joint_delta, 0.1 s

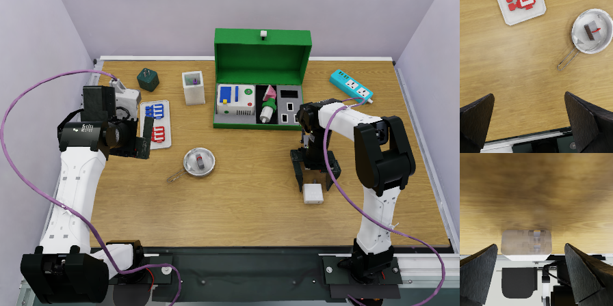R joints 18 118 79 -70 -6 15, 241 -203 22, -33 -1 -94, 3 -100 0, 78. L joints 0 66 69 -58 5 9, 266 300 204, 57 -9 -82, -16 -99 0, 82. Camera -172 50 947, 49 0 -87, 0 -100 0

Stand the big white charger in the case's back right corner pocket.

R500510498509495509483 L500500500500500500501
